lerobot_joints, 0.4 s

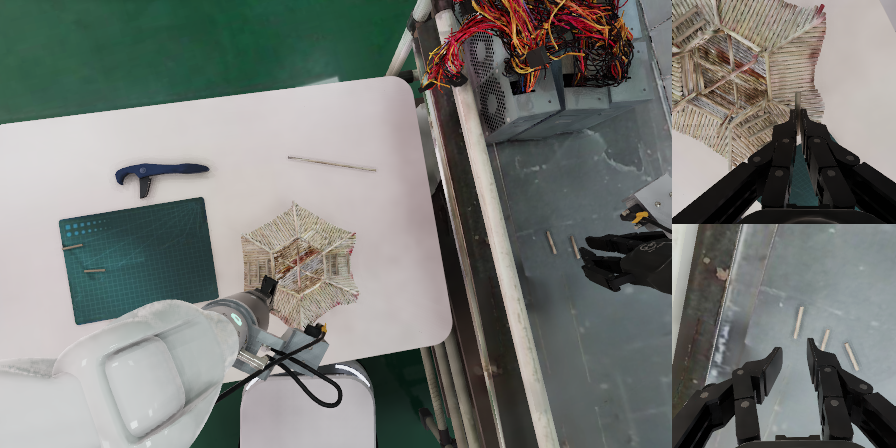R joints 127 -39 -109 51 -72 -78 57, 457 -416 292, 17 9 -98, 51 -86 1, 21. L joints -109 76 96 -80 91 79 -39, 366 71 192, -2 -8 -100, -88 47 -2, 3. Camera 452 1 865, 7 -7 -100, -1 -100 7
{"right_j1.pos": 126.7, "right_j2.pos": -39.2, "right_j3.pos": -109.3, "right_j4.pos": 50.9, "right_j5.pos": -72.0, "right_j6.pos": -77.7, "right_j7.pos": 56.8, "right_grip.pos": 22, "left_j1.pos": -109.1, "left_j2.pos": 76.0, "left_j3.pos": 95.6, "left_j4.pos": -79.7, "left_j5.pos": 91.4, "left_j6.pos": 78.6, "left_j7.pos": -38.7, "left_grip.pos": 4}

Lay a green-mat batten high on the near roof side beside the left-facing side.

{"right_j1.pos": 120.8, "right_j2.pos": -37.5, "right_j3.pos": -109.3, "right_j4.pos": 46.0, "right_j5.pos": -71.1, "right_j6.pos": -72.2, "right_j7.pos": 58.3, "right_grip.pos": 21, "left_j1.pos": -106.1, "left_j2.pos": 78.8, "left_j3.pos": 97.5, "left_j4.pos": -78.9, "left_j5.pos": 95.0, "left_j6.pos": 74.8, "left_j7.pos": -42.4, "left_grip.pos": 1}
